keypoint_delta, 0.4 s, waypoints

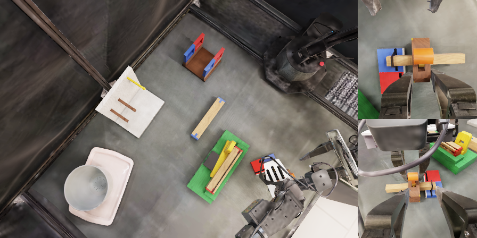R 366 669 -16, -86 41 -32, -35 0 94, 36. L 295 729 -58, 29 95 12, 36 1 -93, 24. Camera 766, 0 98 18, 100 0 0

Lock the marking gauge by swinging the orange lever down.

R500500500501500495498500504 L498510499489502519507502475
